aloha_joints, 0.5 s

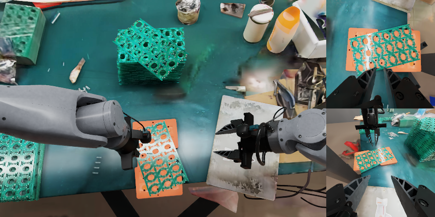R joints 15 -28 -60 -99 56 -15 35, 335 -162 125, 5 73 -68, 100 -7 0, 50. L joints 2 -50 37 -112 -72 41 -1, 303 64 58, 5 -25 -97, -98 -20 0, 17. Camera 101 -39 858, 40 5 -92, 12 -99 0
[0.036, -0.877, 0.647, -1.950, -1.259, 0.712, -0.009, 0.20, 0.261, -0.482, -1.053, -1.729, 0.980, -0.270, 0.606, 0.60]

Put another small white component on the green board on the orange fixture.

[-0.056, -0.652, 0.802, -2.021, -1.068, 0.623, -0.132, 0.21, 0.261, -0.482, -1.053, -1.729, 0.980, -0.270, 0.606, 0.60]
